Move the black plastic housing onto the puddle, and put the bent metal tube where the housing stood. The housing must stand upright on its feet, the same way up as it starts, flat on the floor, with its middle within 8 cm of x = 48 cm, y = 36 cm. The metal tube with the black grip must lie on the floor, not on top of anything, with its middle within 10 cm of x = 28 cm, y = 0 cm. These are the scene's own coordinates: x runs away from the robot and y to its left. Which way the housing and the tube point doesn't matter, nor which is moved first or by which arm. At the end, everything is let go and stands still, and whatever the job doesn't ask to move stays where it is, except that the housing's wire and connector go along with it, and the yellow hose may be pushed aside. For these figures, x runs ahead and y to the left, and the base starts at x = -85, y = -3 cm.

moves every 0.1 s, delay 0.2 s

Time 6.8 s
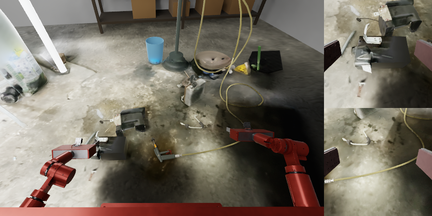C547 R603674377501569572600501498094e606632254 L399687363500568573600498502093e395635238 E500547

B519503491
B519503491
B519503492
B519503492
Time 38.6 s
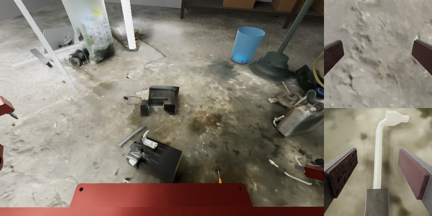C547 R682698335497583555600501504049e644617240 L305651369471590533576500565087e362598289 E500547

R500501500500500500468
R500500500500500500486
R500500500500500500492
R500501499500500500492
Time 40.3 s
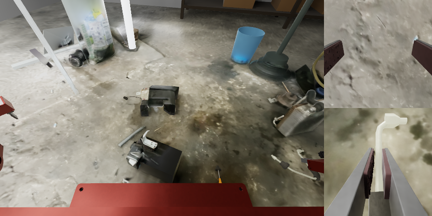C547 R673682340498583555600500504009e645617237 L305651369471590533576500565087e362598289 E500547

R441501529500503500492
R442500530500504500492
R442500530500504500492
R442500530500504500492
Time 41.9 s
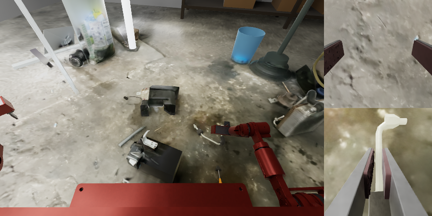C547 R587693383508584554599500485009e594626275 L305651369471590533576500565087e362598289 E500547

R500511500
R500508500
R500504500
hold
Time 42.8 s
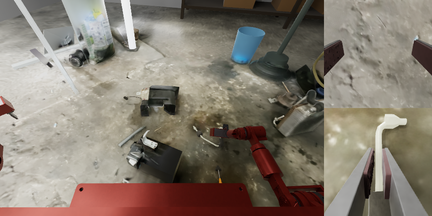C547 R588698384509584554599500485022e594625276 L305651369471590533576500565087e362598289 E500547

R499500500500500500506
hold
hold
hold
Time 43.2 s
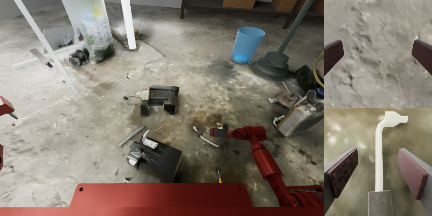C547 R587697384509583554599500485048e594625275 L305651369471590533576500565087e362598289 E500547

R500495499
R500490499
R499479496
R499468492
R499466490
R498466489
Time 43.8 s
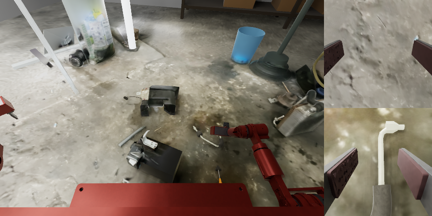C547 R586688382508583555599500485048e594626274 L305651369471590533576500565087e362598289 E500547

R499476491
R499487494
R500495497
hold
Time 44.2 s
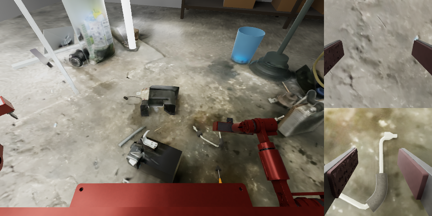C547 R586677378508583555599500485048e594627272 L305651369471590533576500565087e362598289 E500547

hold
hold
hold
hold
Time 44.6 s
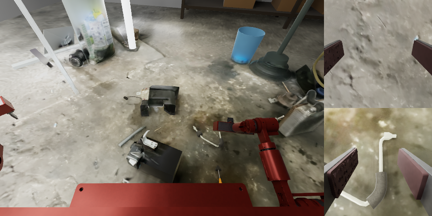C547 R586677378508583555599500485048e594627272 L305651369471590533576500565087e362598289 E500547

hold
hold
hold
hold
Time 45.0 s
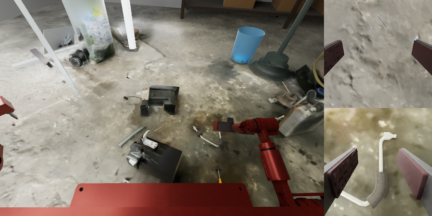C547 R586677378508583555599500485048e594627272 L305651369471590533576500565087e362598289 E500547

hold
hold
hold
hold
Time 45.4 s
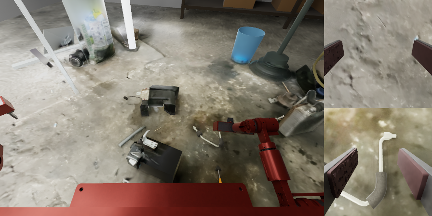C547 R586677378508583555599500485048e594627272 L305651369471590533576500565087e362598289 E500547

done
